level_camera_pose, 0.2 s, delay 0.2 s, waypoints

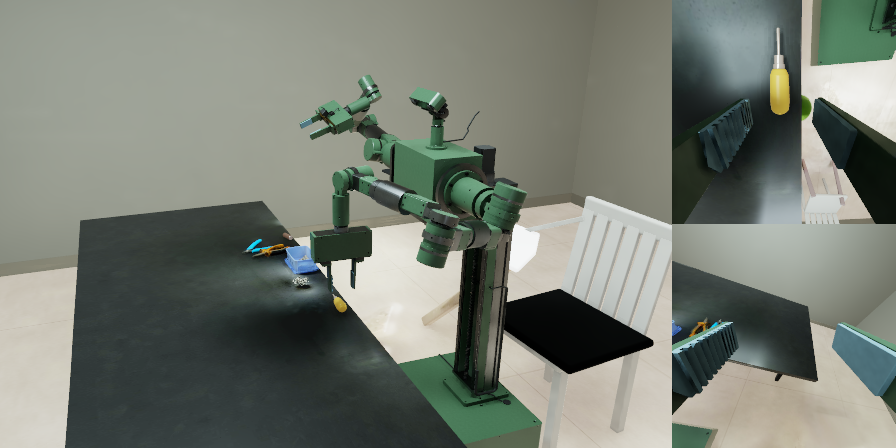R -100 456 2250, -87 36 -33, -44 -27 86, 86. L 15 711 1482, 1 100 -1, 96 -1 28, 55. Camera 785, 0 34 94, 100 0 0
R475614812413536467456473586086 L504678620501600499596499528055

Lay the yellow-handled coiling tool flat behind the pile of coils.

L504683620500600500596500528055
